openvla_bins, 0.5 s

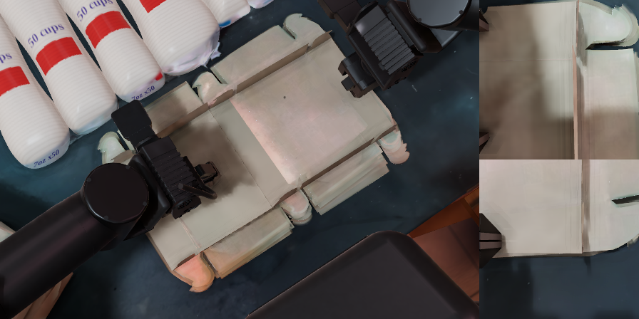R 196 -119 1098, 1 20 98, 85 -52 10, 2. L -95 60 1076, 0 20 98, 85 -52 11, 96. Camera 1074, 0 -20 -98

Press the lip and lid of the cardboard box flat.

124 121 107 128 129 128 6 128 129 133 128 128 128 230
